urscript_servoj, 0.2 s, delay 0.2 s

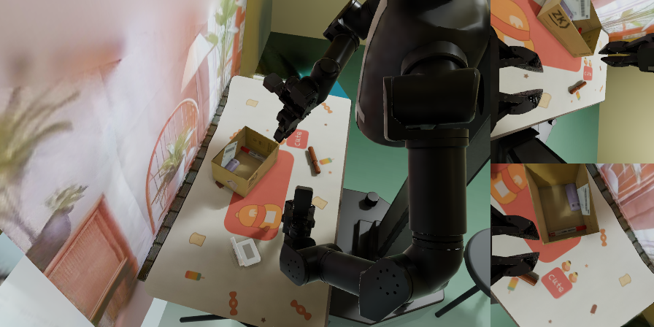R joints -26 -38 75 -117 -107 -18 -90, 278 -110 136, 16 -14 -98, -55 -83 3, 24. L joints 15 48 -34 -90 3 -18 -41, 175 105 89, 3 -84 -55, -100 -4 1, 34. Camera 184 748 1093, 16 -59 -79, -97 -25 0
servoj([-0.4492, -0.6630, 1.3162, -2.0454, -1.8670, -0.3169, -1.5688]) # right
rq_move(188) # right
servoj([0.2675, 0.8443, -0.5989, -1.5784, 0.0476, -0.3159, -0.7169]) # left
rq_move(162) # left

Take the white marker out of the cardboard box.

servoj([-0.7607, -0.5352, 1.4988, -1.8365, -2.0632, -0.2241, -1.5687]) # right
rq_move(189) # right
servoj([0.2499, 0.8670, -0.5698, -1.5359, 0.0629, -0.3679, -0.7727]) # left
rq_move(161) # left
